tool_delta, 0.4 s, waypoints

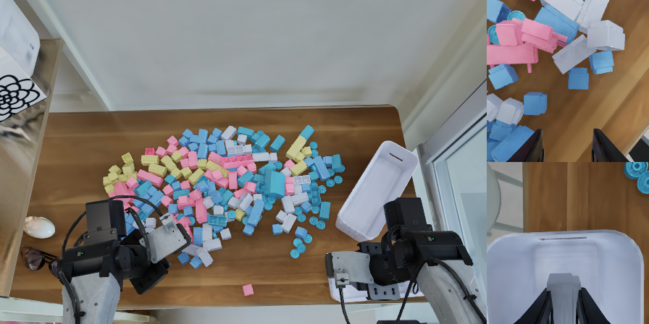R 213 795 92, -34 94 -5, -4 4 100, 18. L -176 781 128, 25 95 20, 60 1 -80, 33. Camera 865, -1 92 40, 100 1 0

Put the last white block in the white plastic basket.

R488501518499499498486 L502506514497502502501
